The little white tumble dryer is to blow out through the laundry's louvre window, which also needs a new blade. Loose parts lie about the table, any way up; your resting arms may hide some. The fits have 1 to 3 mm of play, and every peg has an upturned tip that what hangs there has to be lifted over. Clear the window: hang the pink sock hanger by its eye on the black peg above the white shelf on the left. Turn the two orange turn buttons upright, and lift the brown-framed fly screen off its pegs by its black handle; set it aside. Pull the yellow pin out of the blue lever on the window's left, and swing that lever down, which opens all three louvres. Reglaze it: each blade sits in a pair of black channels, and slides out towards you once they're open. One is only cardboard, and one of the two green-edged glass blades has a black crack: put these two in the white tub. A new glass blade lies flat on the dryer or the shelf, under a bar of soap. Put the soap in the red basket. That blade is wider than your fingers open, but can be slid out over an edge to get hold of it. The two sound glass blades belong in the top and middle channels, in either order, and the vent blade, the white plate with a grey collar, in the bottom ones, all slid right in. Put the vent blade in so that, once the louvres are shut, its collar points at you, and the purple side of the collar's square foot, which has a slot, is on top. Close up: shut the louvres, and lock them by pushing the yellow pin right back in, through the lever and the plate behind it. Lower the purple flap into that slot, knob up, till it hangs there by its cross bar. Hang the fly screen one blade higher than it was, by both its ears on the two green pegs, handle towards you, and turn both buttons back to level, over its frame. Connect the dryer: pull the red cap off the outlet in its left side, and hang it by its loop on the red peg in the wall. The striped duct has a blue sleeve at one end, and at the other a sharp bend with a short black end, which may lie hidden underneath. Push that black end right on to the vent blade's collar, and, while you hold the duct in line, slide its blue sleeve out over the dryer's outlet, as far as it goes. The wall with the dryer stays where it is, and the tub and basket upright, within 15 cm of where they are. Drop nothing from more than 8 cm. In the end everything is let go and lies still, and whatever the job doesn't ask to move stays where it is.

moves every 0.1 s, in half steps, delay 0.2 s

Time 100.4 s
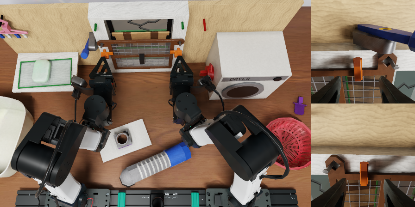C571 R520687354498501600500600499043 L460686353497498600499400498045

R496498521 L500510522495502502500
R497500510 L501510512
R498500504 L502508505
L502506501
L502508501
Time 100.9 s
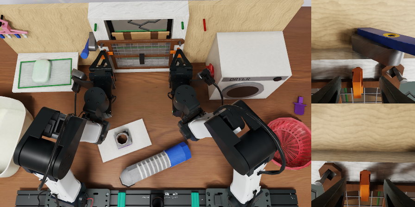C571 R520686359497500600500600500043 L460686357497499600500400499045

L500506500
L500506500
L500506500
hold
hold
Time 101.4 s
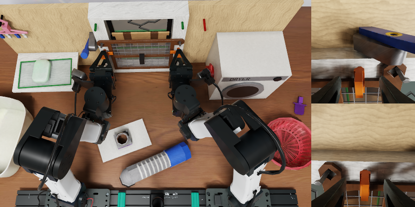C571 R520686359497500600500600500043 L460686358497500600500400500045

R500500500500500500464 L500502500500500500461
R500500500500500500464 L500502500500500500461
R500500500500500500485 L501500498500500500484
hold
hold
